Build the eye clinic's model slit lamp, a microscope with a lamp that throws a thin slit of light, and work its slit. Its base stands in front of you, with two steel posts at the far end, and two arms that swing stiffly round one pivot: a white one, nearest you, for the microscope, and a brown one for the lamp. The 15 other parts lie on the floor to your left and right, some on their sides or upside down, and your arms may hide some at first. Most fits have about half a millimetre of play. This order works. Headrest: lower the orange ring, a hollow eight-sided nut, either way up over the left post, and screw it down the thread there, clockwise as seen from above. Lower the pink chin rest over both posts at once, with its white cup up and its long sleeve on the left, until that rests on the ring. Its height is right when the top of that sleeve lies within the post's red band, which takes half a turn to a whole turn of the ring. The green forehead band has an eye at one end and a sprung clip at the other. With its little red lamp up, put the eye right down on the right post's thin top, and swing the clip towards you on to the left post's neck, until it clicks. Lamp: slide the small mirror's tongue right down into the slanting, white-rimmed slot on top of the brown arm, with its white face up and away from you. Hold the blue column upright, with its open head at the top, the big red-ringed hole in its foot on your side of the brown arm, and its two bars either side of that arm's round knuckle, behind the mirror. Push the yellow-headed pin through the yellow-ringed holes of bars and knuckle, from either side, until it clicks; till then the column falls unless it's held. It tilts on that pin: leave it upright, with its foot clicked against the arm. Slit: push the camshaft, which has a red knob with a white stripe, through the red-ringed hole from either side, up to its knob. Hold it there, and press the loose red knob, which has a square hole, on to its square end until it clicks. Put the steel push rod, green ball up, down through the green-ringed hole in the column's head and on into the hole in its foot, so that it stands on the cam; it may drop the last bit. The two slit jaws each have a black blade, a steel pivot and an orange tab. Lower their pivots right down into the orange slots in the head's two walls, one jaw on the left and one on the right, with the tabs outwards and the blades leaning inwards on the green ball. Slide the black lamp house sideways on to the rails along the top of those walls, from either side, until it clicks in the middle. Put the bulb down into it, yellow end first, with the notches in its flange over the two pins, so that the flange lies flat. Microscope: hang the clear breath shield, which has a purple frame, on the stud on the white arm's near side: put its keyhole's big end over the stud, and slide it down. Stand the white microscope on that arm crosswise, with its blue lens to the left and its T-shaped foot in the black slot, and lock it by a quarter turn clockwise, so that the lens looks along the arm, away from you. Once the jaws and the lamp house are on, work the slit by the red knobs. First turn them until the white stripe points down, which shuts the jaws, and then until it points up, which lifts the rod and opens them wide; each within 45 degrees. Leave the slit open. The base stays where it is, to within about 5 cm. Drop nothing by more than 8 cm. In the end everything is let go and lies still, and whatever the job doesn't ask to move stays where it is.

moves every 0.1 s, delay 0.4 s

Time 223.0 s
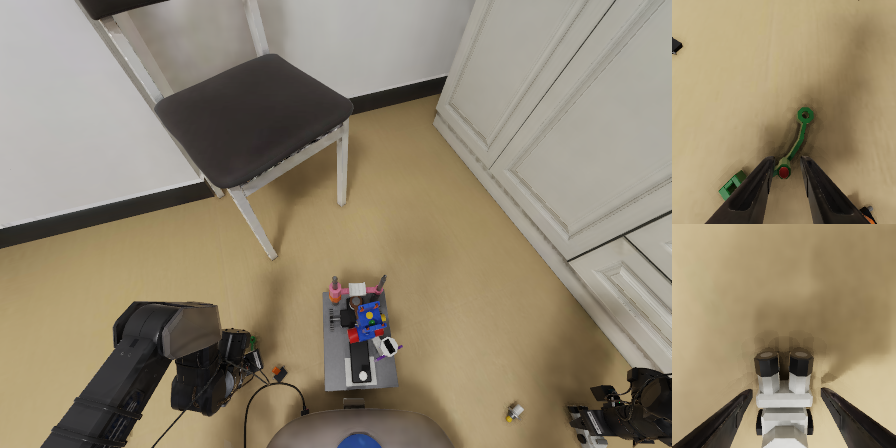C559 R653703225500599483600500499065 L434699259491597524592499539025

R499500501500500500464 L500500499499500500474
R499500501500500500478 L500500500500501500488
R499500501500500500484 L500500500500500500490
R499500500500500500484 L500500500500500500490
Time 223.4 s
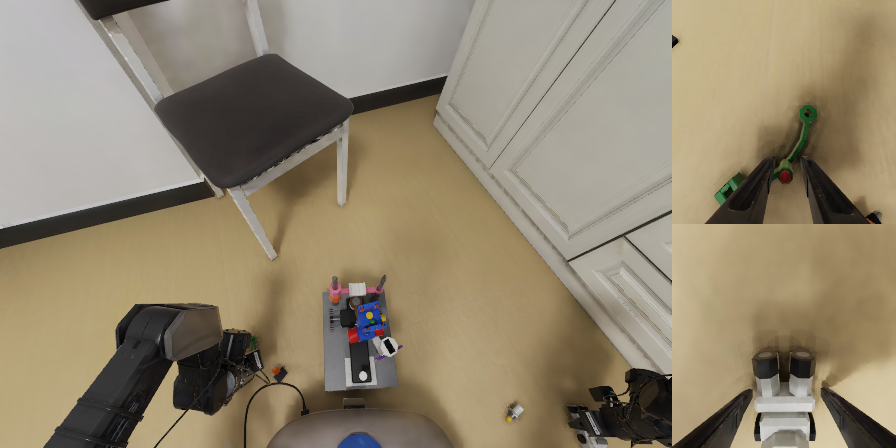C559 R653704225499599483600500499058 L434700259491597524592499539019

R499500501500500500484 L500500500500500500490
R501493503 L502491504501500500490
R503485504501500499490 L504482508503500499490
R503474502 L503473504501501500490
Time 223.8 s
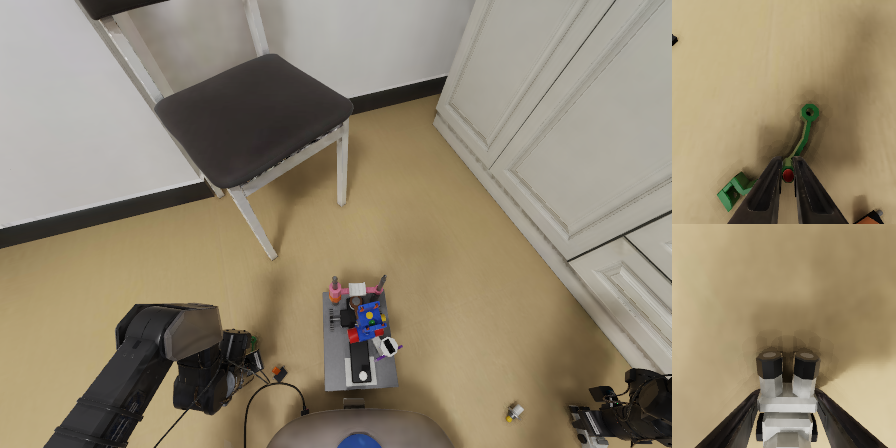C559 R653704225499599483600500499046 L434701258491597523592499538010

R503466501 L500466504
R503476501 L501476504
R505488502 L501489505
R504496502 L501497504
R502497499 L501499501
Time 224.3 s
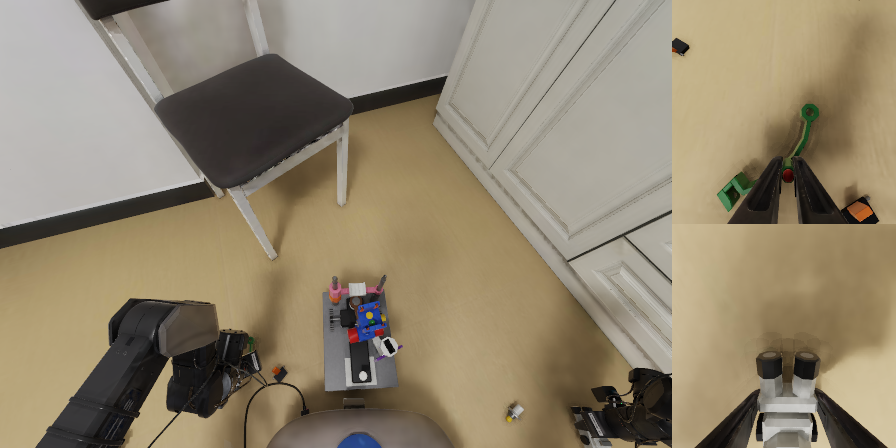C559 R652699224499598482600501499046 L434695257491597522592500538010

R502498499
R502498500 L501499501
hold
hold
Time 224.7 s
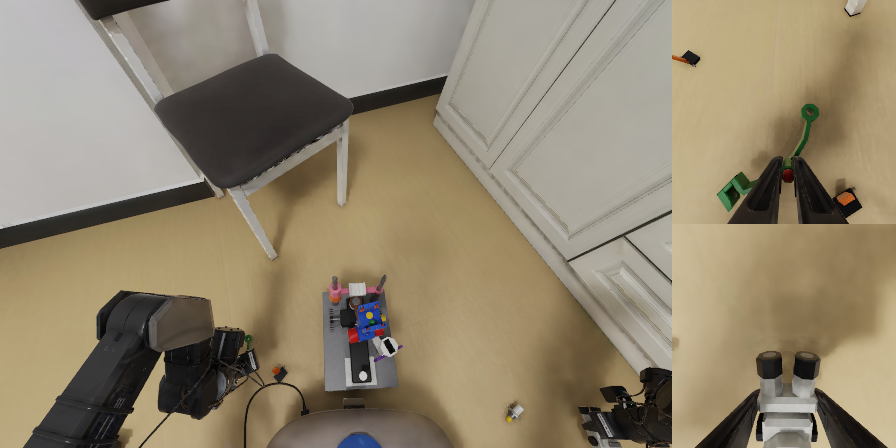C559 R652695225500599483600500499046 L434691258491597523592499538010

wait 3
R499489502 L501488502
R499478505500501501490 L502476503
R494478519504504501490 L509471512499504499490
R490483532507506501490 L515472520498507499490
R485488537508505502490 L518473524499509499490
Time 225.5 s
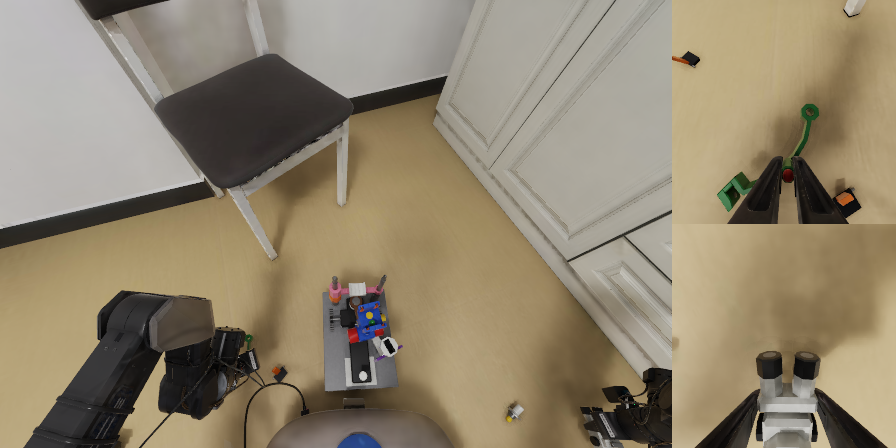C559 R653694225500599483600500499046 L434690258491597523592499538010

R488493526506501502490 L513481519501506499490
R487493526506502502490 L513481518500506500490
R483492528507506504490 L515478518498508500490
R481491534508506504490 L519474520498510499490
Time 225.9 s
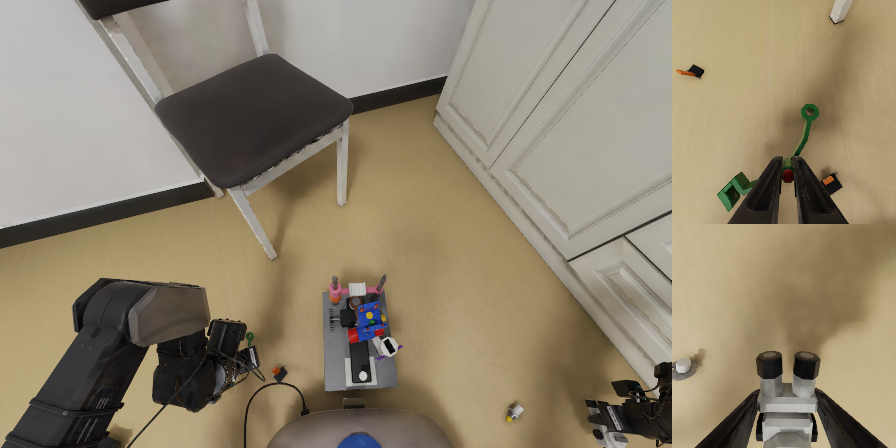C559 R651687231497599488600502491046 L437681260492598520595501532010

R479490536508505504490 L520468525500510499490
R477489535508505505490 L519467522500509499490
R477489533507505505490 L519467521500509499490
R476488533507505506490 L517467519500510499490
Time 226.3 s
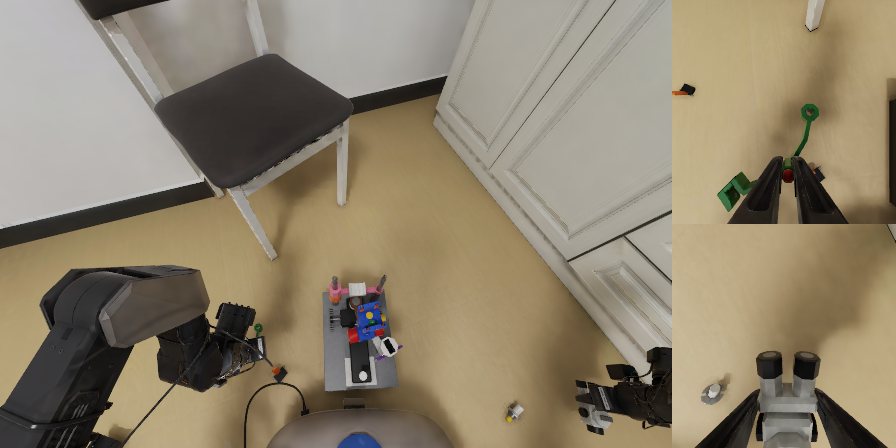C559 R645684241492600498598507483046 L442674265494598517598502522010

R474487533507505507490 L517466518500510499490
R475487531507505507490 L517466516500509499490
R474486530506505507490 L518465516500509499490
R472485529506505508490 L518464515500510499490
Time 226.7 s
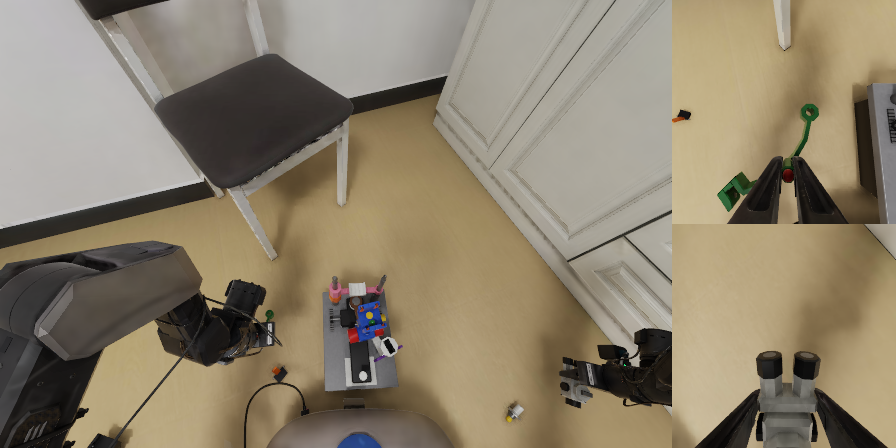C559 R638680253486599508595516475046 L449663272497599515600502508010

R471485529506504508490 L517465515500510499490
R471484527505503508490 L517465514500510499490
R470483526505504509490 L518466513500511499490
R471483526505504510490 L519467512501511499490
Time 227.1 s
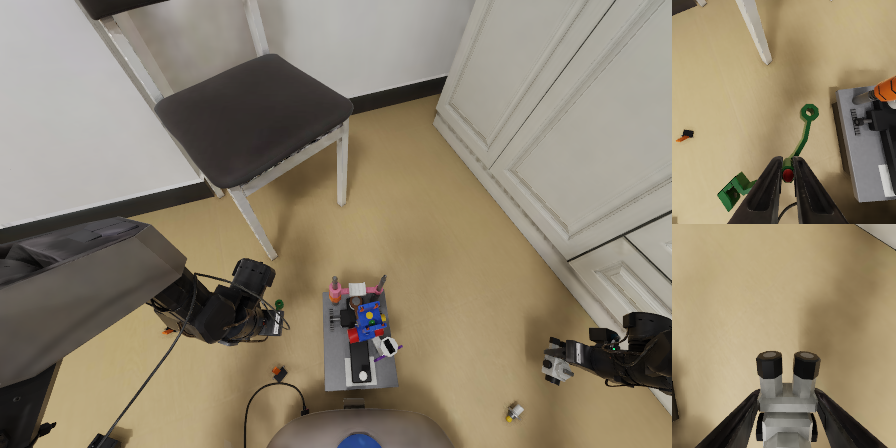C559 R629675263478596518590527467046 L456652277500599513600501494010

R470482524504503510490 L520468513501511498490
R469482523504503510490 L522469512501511498490
R468481522504503510490 L522471513501511498490
R467480520503502511490 L524476511500512499490
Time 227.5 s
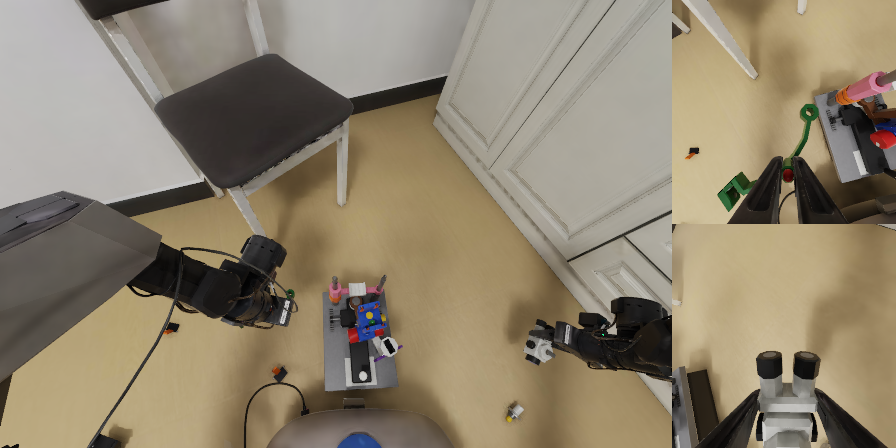C559 R619669273468591526583540462046 L462640281502599511598500479010

R467479519503502511490 L525481510500512499490
R468478519503502511490 L526485508500512499490
R467477517502502511490 L528489508501512499490
R467476515501501512490 L530492509501512498490
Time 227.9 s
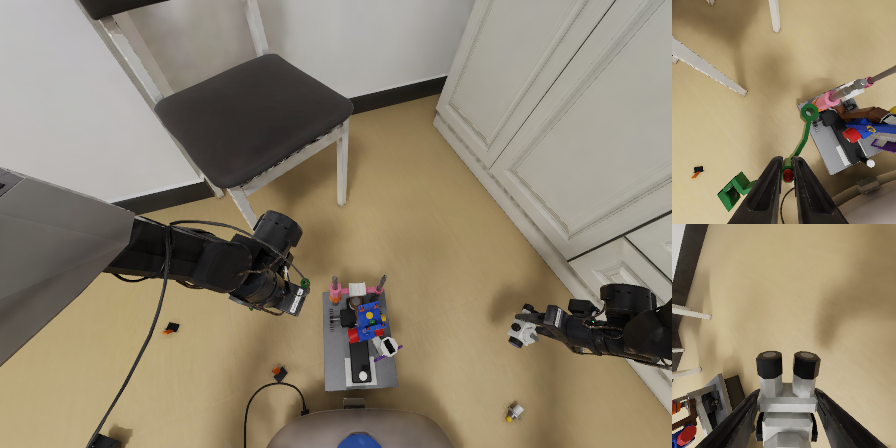C559 R608662280458585532574553458046 L471629285505599511593499463010

R467476514501501512490 L531494509501512498490
R467476513501501512490 L532496508501512498490
R466475511501500512490 L535499506501512498490
R466475510500500512490 L534501504501512499490
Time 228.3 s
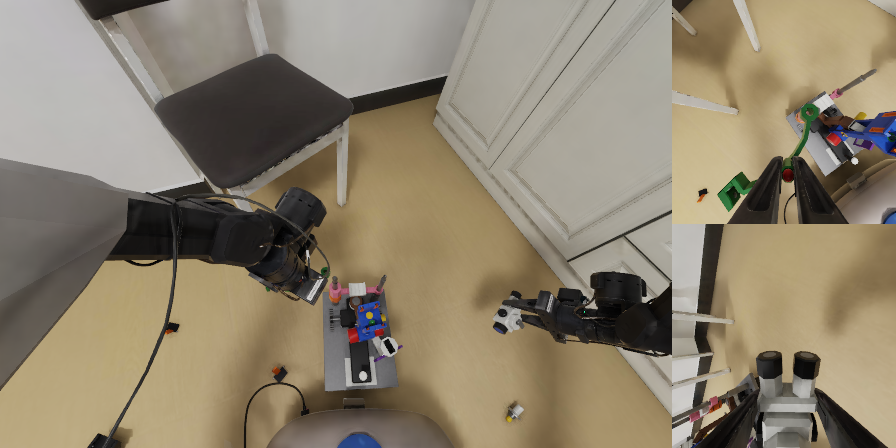C559 R597655286447577536562564455046 L481621290509599512586498448010

R467473509499499512490 L534502501502512499490
R466472508499498512490 L534503500502512498490
R468472507499499512490 L533503498501512498490
R467472504499499513490 L524510498501508499490
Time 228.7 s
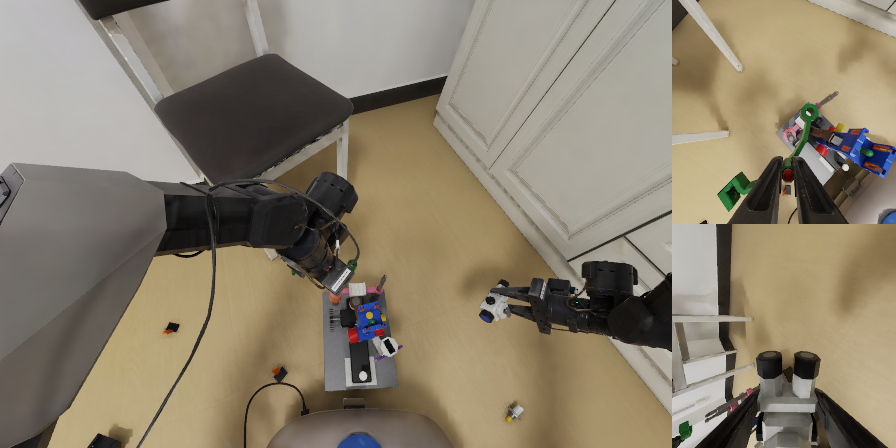C559 R586646290436567538549573452046 L494618294515598514576498435010

R469472503499498512490 L517517497500505499490
R472475501498497510490 L510519497500504499490
R479481502499498507490 L507515498
R482484501499498507490 L502509499
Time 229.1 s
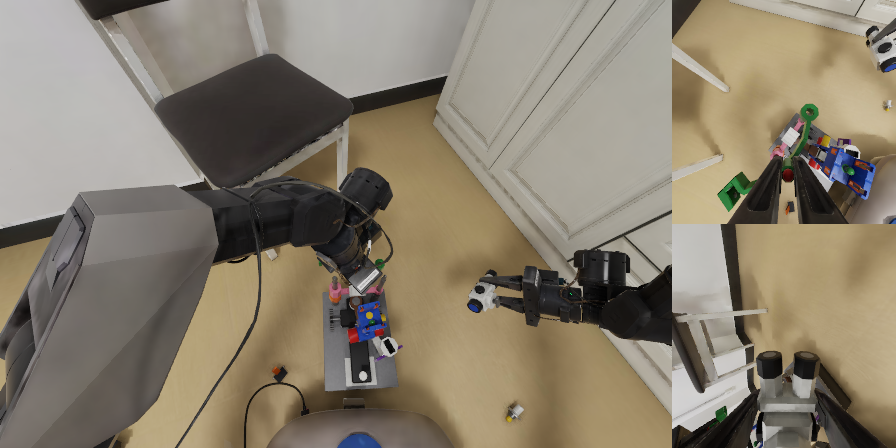C559 R575636293426557536536579449046 L506617296519597515565499424010

R484485499499498506490 L499507499
R485486499499498505490 L498505500
R487488500500498505490 L498504499
R489490500500498504490 L498504500
